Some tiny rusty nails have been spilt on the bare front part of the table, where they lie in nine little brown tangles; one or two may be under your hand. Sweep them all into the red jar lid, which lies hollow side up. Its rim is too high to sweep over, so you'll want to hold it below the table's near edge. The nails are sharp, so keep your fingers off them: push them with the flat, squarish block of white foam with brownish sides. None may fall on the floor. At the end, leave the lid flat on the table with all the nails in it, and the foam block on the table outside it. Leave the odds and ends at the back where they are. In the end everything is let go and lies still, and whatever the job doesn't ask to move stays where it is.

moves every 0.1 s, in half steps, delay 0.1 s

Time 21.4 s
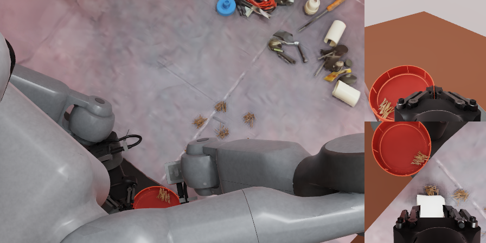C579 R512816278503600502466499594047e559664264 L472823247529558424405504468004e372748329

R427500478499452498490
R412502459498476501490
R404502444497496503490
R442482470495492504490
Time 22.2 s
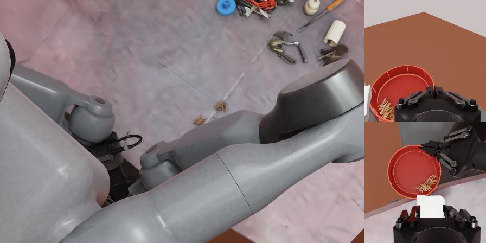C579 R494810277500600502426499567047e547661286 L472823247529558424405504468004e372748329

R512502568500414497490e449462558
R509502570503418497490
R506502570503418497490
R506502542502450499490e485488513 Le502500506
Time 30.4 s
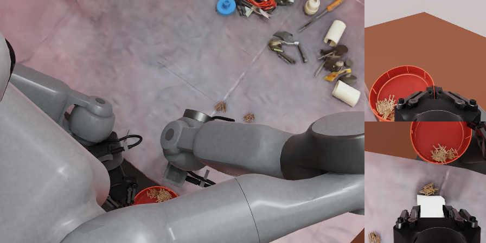C579 R502815283502600505406500534046e558669266 L472823247529558424405504468004e372748329

R453500383496498501490
R480480444496500501490e502494493
R504458502496504501490
R547468575502514499490
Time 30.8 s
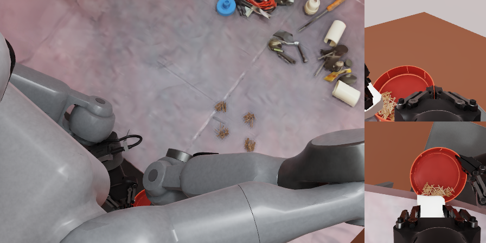C579 R497813270501600502406500534046e559671263 L472823247529558424405504468004e372748329

R564488603503522500490
R584500623505528496490
R584500623503530497490
R581500625503530497490
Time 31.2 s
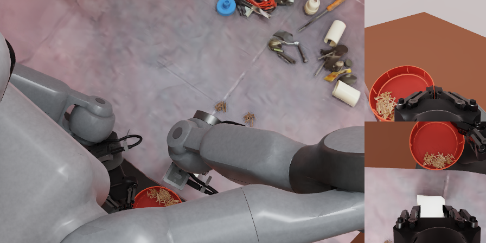C579 R508811287501600501412500548046e560663262 L472823247529558424405504468004e372748329

R581500625503528497490
R579500624503528497490
R581500623503528497490
R574500615502526499490
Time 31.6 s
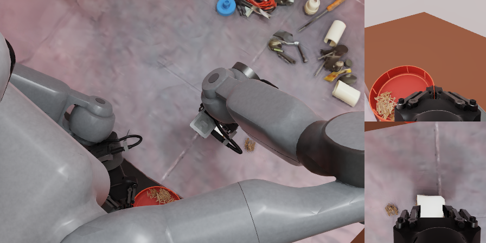C579 R525811313501600502426500567046e558663266 L472823247529558424405504468004e372748329

R571500607502524499490
R551502580502518499490
R533502553502512499490
R514502523
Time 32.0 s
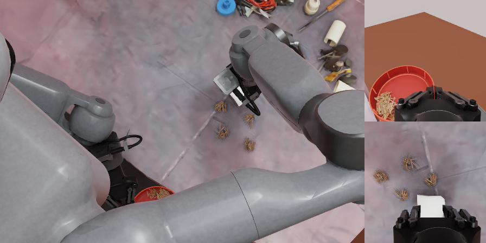C579 R535811328502600502435500576046e556665271 L472823247529558424405504468004e372748329

R505500509
hold
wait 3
R495516491500508500490
R493534482500518500490
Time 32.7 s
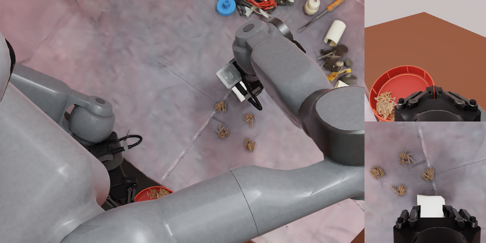C579 R536812331502600502437500578046e556666272 L472823247529558424405504468004e372748329

R465528467500504500490
R443512459500488500490
R415502448498460501490
R406502437497438503490
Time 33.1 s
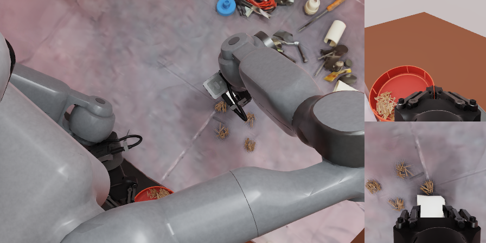C579 R529815326504600504435499576046e556668272 L472823247529558424405504468004e372748329

R404502419497436503490
R413502408497442500490
R425502394496452501490
R431502386497458503490
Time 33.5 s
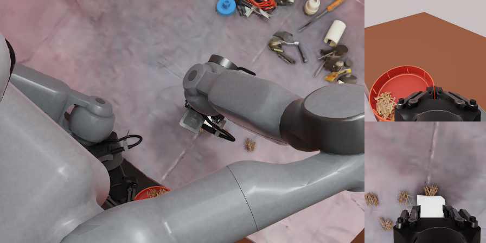C579 R511815310502600505408500538046e555666275 L472823247529558424405504468004e372748329

R443502378497468503490e498494501
R451502372494476502490e500502500
R460500370494484499490
R462500370496490501490
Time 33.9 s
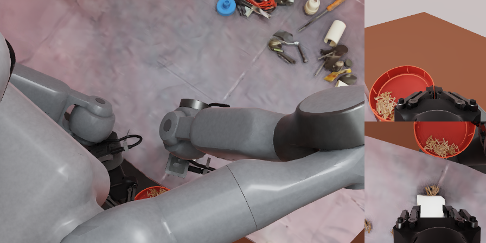C579 R502815288502600505402501521046e555666274 L472823247529558424405504468004e372748329

R465502376495496504490
R471502386
R493480451
R511458507
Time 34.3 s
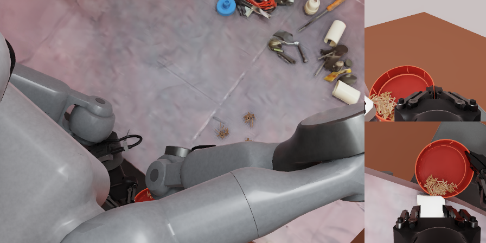C579 R496815268500600502402499519046e556667271 L472823247529558424405504468004e372748329

R550466588503502497490
R570488619503504497490
R588500637505506496490
R589500642506506498490
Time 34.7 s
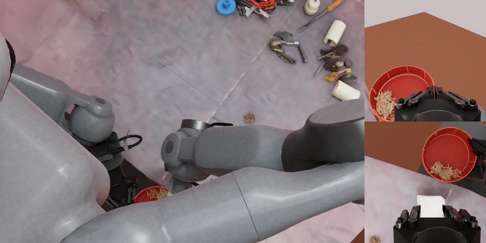C579 R505811283500600501402499520046e556659271 L472823247529558424405504468004e372748329

R588500640504504499490
R590500636503504497490
R581500623505504496490
R568500607503504497490
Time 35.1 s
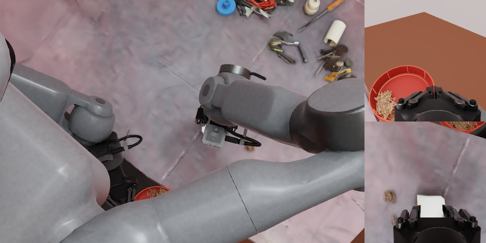C579 R524811312500600503403500524046e554656275 L472823247529558424405504468004e372748329

R534518550
R509534508
R483528454500506500490
R482512434500512500490
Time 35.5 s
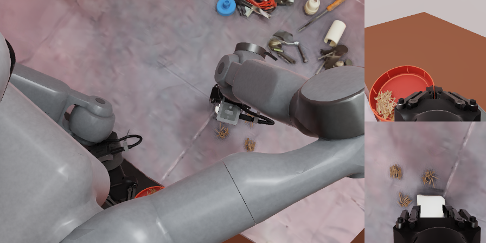C579 R528815318501600504403500526046e553658277 L472823247529558424405504468004e372748329

R477502415497538503490
R479502406497560503490
R460502401497564503490
R440502396498560504490
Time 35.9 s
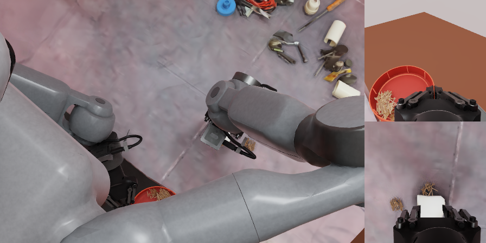C579 R525815304503600504416501554046e557661268 L472823247529558424405504468004e372748329

R417502397498544504490
R410502401498532504490e508538472
R398502408497518505490
R397502414495508504490
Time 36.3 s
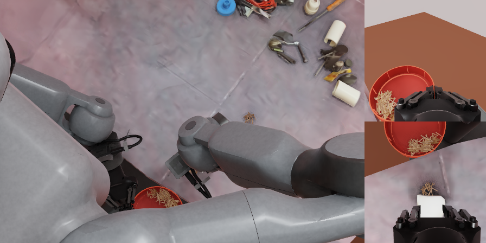C579 R509815284504600504437499578046e560669261 L472823247529558424405504468004e372748329

R399502422
R404502429497498505490
R458480468497496505490e504514483
R511458504e514466457
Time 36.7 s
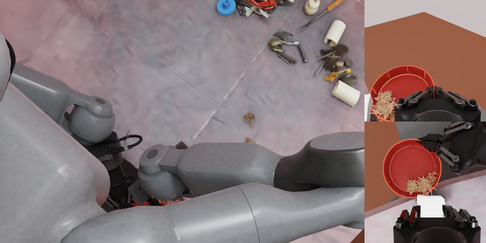C579 R493814272501600501436500577046e559674261 L472823247529558424405504468004e372748329

R572468562
R598488587
R622498604505504493490
R622498604503504495490
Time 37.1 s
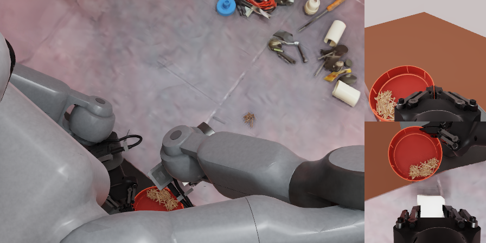C579 R509811285501600501436500577046e561667256 L472823247529558424405504468004e372748329

R621498605503504497490
R624500605505504496490
R621500602505502496490
R617500600
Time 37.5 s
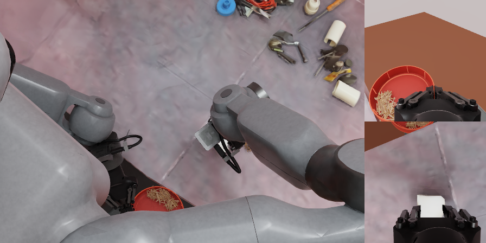C579 R531811304501600501437500578046e561662257 L472823247529558424405504468004e372748329

R614498597
R609500594
R579502567
R553502545
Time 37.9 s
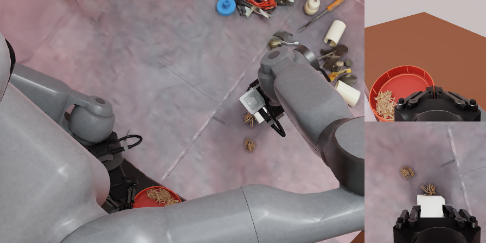C579 R549811319502600502437500578046e559662262 L472823247529558424405504468004e372748329

R521502519
R508500509
hold
hold
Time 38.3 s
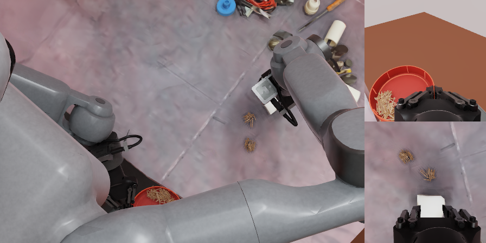C579 R554811323503600502437500578046e559664265 L472823247529558424405504468004e372748329

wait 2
R492516496
R484534490
R460528471
R440512456497494500490
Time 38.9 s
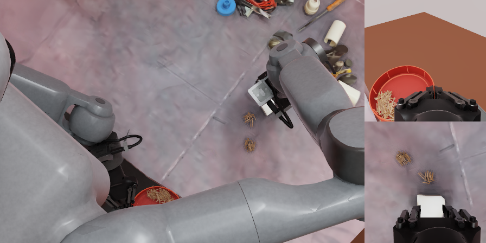C579 R551815322504600504438499578046e559665265 L472823247529558424405504468004e372748329

R414502437497484503490
R402502423497476503490
R399502412497476503490
R402502410497478503490
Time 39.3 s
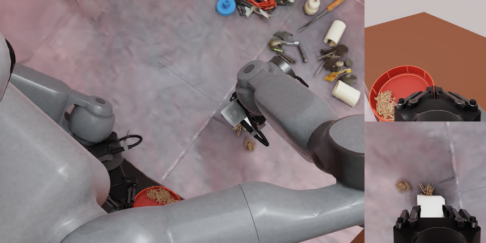C579 R534815311503600504428500569046e559664263 L472823247529558424405504468004e372748329

R408502405497482503490
R411502402497486503490
R413502398497488503490
R415502397497490503490e500516500
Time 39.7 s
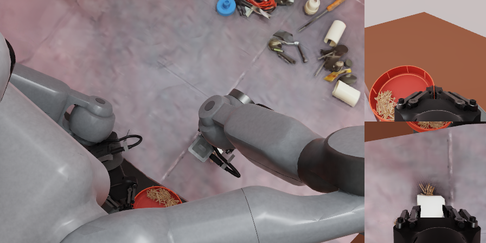C579 R517815294503600504421500561046e560665261 L472823247529558424405504468004e372748329

R416502396e500522503
R416502393
R420502397
R424502402
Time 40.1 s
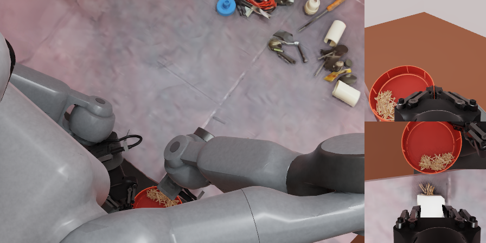C579 R505815279503600505420499560046e560668260 L472823247529558424405504468004e372748329

R469480450496502501490
R509458495
R569468552502510499490
R601488572503516500490
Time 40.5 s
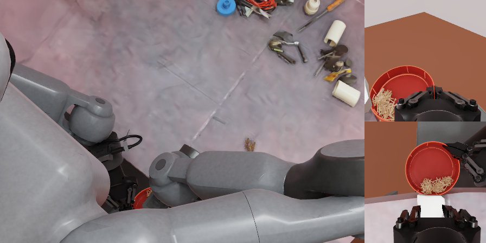C579 R502811272500600501421500561046e561667258 L472823247529558424405504468004e372748329

R624500584505520496490
R628500586503522495490
R624500584503520497490
R627500587505520496490
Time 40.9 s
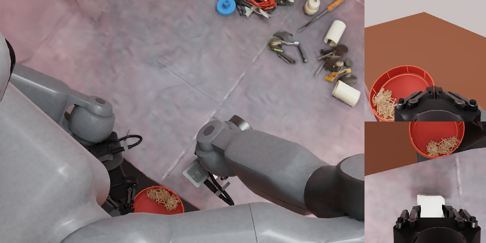C579 R524811287501600501429500571046e562659252 L472823247529558424405504468004e372748329

R627500584502520496490
R623500583502518496490
R609498576503516497490
R592500561502514499490
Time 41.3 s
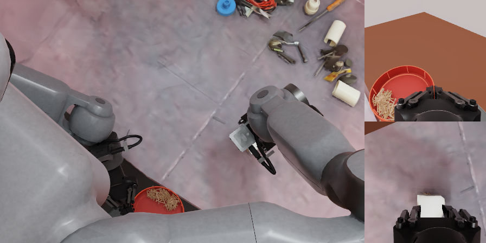C579 R547811303502600502439500579046e561659253 L472823247529558424405504468004e372748329

R544518528500508497490
R505534503
R453528469
R437512456
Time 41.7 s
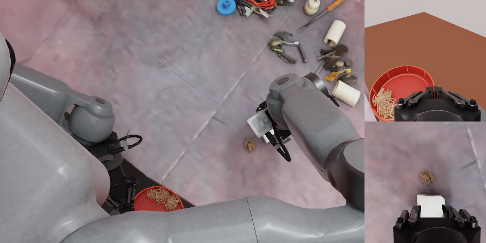C579 R551815306504600503443500582046e561661255 L472823247529558424405504468004e372748329

R408504439
R395504426497502503490
R387504420
R385504421498496504490
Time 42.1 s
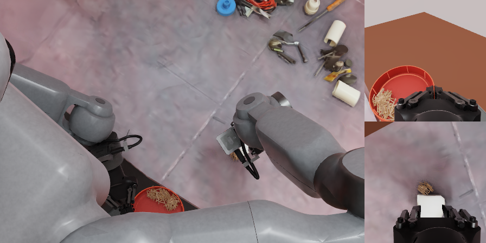C579 R534815295505600503444500583046e562663253 L472823247529558424405504468004e372748329

R385502421497494505490
R384502417495494504490e497522518
R388502421497490503490e496530529
R385502421495486504490
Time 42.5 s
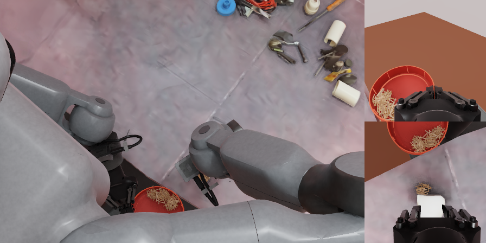C579 R513815282504600504441499580046e561668255 L472823247529558424405504468004e372748329

R397502422495492504490
R402502425497494503490
R457482455497496503490
R502460480495496504490e513464453
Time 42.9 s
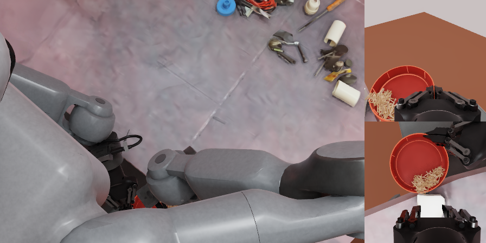C579 R496814270502600502437500577045e561672257 L472823247529558424405504468004e372748329

R573468507e518436418
R603488508
R633500501
R641500500
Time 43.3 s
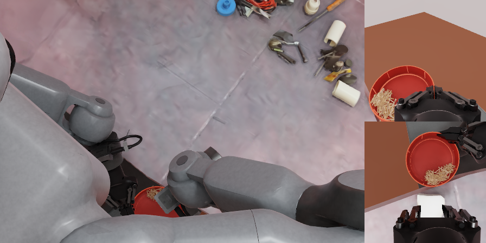C579 R513811270501600501435499576045e562663245 L472823247529558424405504468004e372748329

R643500501502504496490
R642500499
R635500500
R627500499
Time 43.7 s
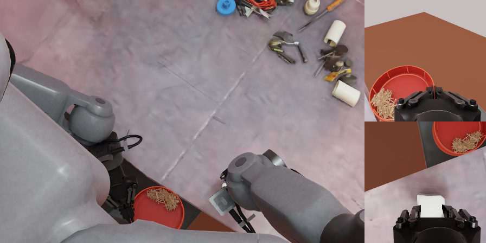C579 R538811269501600502436499577045e562654235 L472823247529558424405504468004e372748329

R590500498
R558500498
R524500498
R512500498
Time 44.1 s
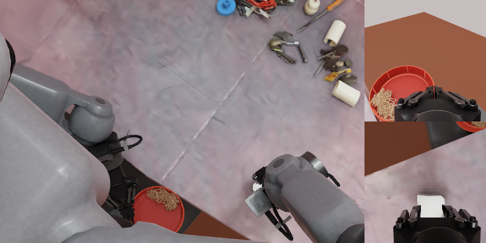C579 R550811269502600502437500577045e561652232 L472823247529558424405504468004e372748330

hold
hold
R500514500 L492486499513514503498
R500530500 L485474497525528505498
R499524498 L498438494520528499497
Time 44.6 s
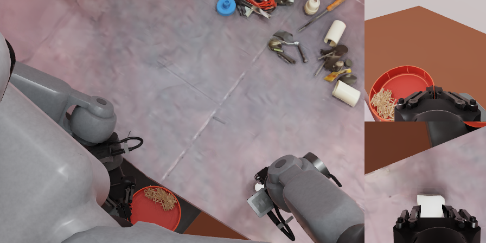C579 R551813269502600502437500578045e562653232 L470823248522564426403503474004e374748331

R500508497 L503422495515520496497
L506424513513516497498
L512424521512516498498
L532452551506510498498
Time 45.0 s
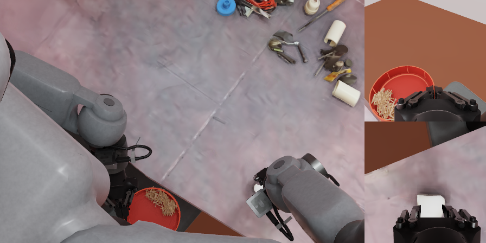C579 R551815269502600502437500578045e562654233 L469808250510573433401504490004e382747338

L543476574497504497498
L547500594497498500498
L544510596497498500498
L546514599484498500498
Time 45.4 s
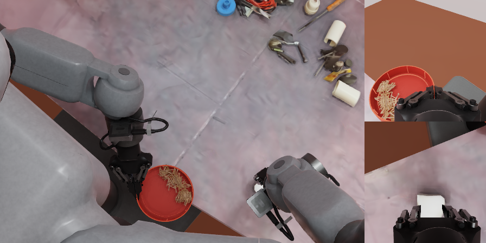C579 R551815269502600502437500578045e562654233 L478805265510571430400506492004e387745345

L549520613476498502498
L543532605480498504498
L536534582483498504498e543484530
L521534537489498506498e539488522
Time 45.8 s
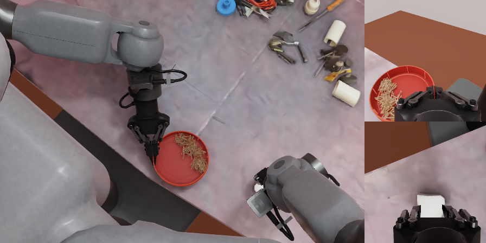C579 R551815269502600502437500578045e562654233 L486808283509558419400504492004e392743349

L508542519500498510498
L500522497499500506498
L502504496
hold
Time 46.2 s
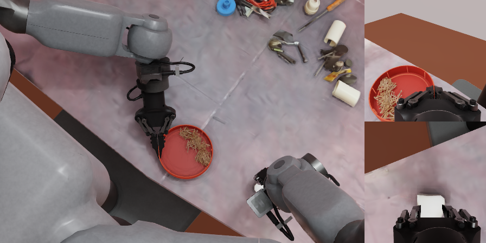C579 R551815269503600502437500578045e562654233 L487813286508558419400500491004e397742351

hold
R500500500500500500524 L499502498498500501516
R500500500500500500524 L499502498498500501516
R500500500500500500521 L500500500500502500512
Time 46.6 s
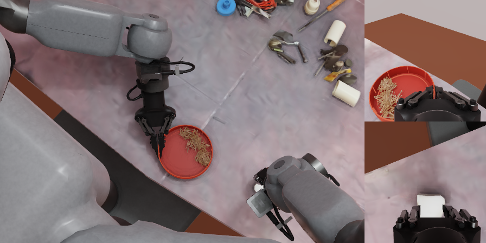C579 R551815269503600502437500578054e562654233 L487813286508558419400500490010e397742351

R498500501500500500507
hold
hold
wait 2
R500476500500500500515 L498480504
